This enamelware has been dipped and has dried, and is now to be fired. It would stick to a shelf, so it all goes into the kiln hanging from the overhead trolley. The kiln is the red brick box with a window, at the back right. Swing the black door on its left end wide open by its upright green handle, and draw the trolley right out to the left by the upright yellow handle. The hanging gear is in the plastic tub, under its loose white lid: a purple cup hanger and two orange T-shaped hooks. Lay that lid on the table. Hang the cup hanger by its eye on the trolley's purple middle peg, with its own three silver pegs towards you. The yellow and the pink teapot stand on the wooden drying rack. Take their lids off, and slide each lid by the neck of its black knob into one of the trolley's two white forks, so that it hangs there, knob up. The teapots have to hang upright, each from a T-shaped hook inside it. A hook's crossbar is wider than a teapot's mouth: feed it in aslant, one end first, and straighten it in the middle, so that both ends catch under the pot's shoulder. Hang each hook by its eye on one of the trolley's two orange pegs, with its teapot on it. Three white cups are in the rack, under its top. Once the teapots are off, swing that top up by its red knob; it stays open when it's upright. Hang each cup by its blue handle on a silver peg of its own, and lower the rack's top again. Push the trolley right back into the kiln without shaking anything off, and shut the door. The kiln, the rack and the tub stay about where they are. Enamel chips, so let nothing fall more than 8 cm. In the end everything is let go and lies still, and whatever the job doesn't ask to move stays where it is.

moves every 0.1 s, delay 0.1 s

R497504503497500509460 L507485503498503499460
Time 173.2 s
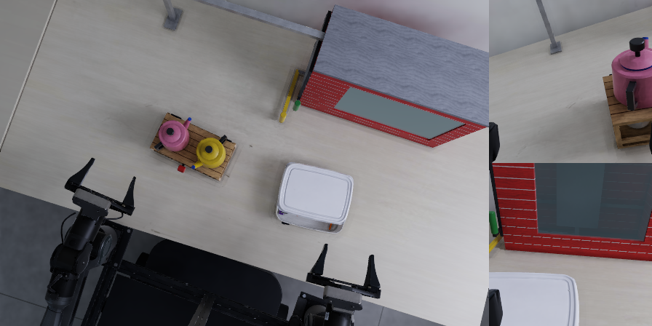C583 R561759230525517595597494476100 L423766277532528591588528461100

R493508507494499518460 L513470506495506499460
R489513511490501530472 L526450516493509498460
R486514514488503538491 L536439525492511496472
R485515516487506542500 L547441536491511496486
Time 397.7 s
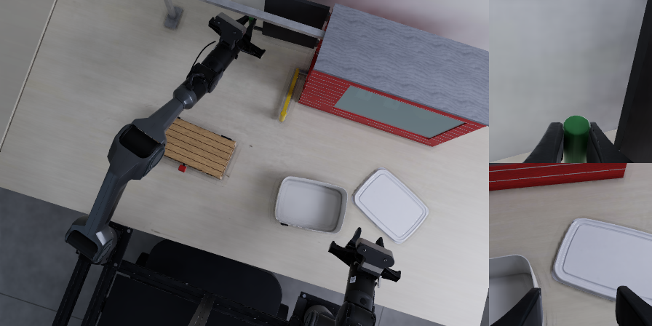C583 R575765239534563570590500457048 L506781378554527580583500444016

L501504435495507503500
L507504432495509503500
L517503433495510504500
L524503434495511504500
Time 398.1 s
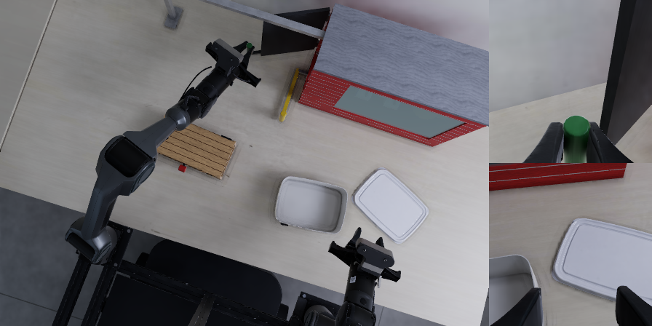C583 R575765239534563570590500457048 L506781355559534573578501437016

L532502437495513504500
L540502438495514504500
L547501443495514504500
L553500445496515504500
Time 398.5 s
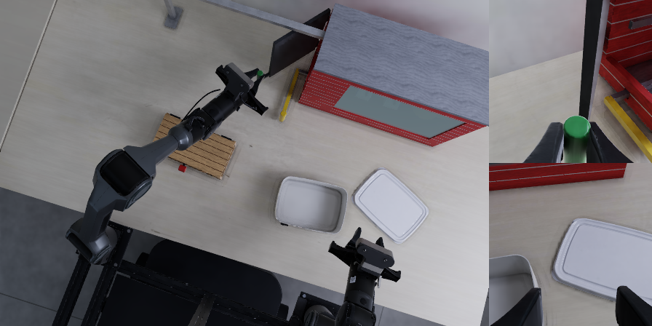C583 R575765239534563570590500457048 L513781339565539565571501429016

L550500456497513503500
L541499469498509502500
L530499481498506502500
L526499485498505502500
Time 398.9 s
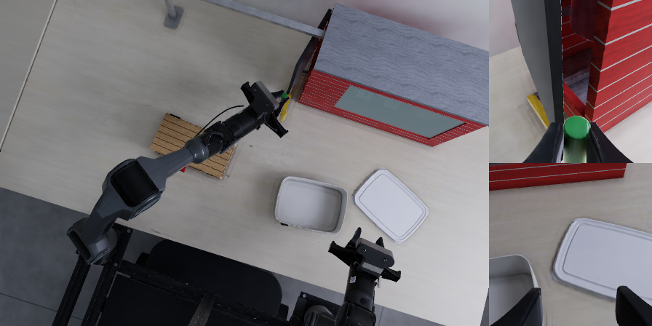C583 R575765239534563570590500457048 L528781326571543555561501420016

L525499487498505502500
L524499488498505502500
L516499491499503501500
L508500494
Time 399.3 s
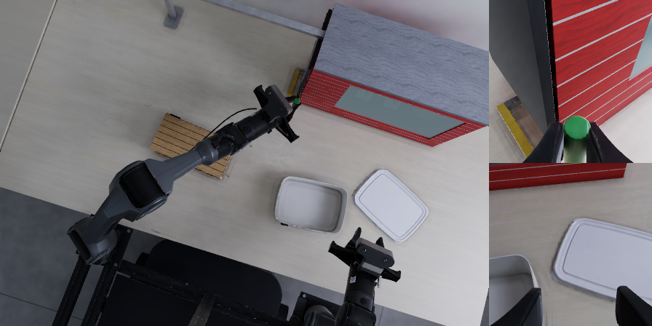C583 R575765239534563570590500457048 L536781323573546550557501418016

L505499495
L505499495
L505500496
L505499495
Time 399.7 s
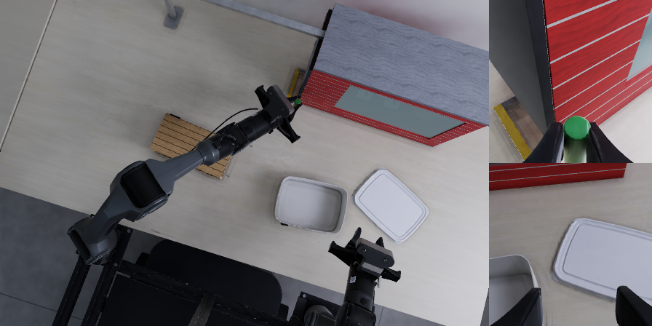C583 R575765239534563570590500457048 L536781323573547550557501418016

L505499495
L505500496
L505500496
L505499496
L505499496
L505499496
L505499496
L505500496500501500523
L505499496500501500523
L503500497500501500514
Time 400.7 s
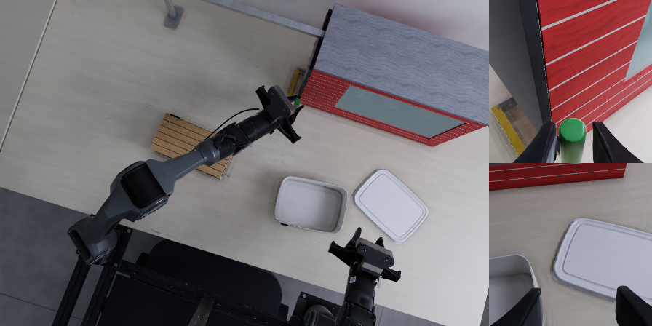C583 R575765239534563570590500457048 L538781321574546549556500417037

L498502502
L497502503
L497501503
L498501503
